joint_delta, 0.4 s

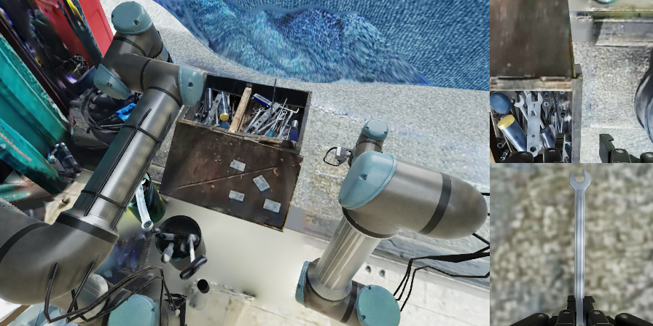R joints 64 -74 122 -137 -92 84, 488 -406 25, -1 -3 -100, 94 -33 0, 10. L joints 69 -86 80 -101 -89 -2, 603 220 407, 28 -9 -96, 32 95 0, 37. Camera -80 30 1059, 54 -2 -84, -4 -100 -1

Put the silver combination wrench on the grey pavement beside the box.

R499509504486500499490 L500500500500500500499
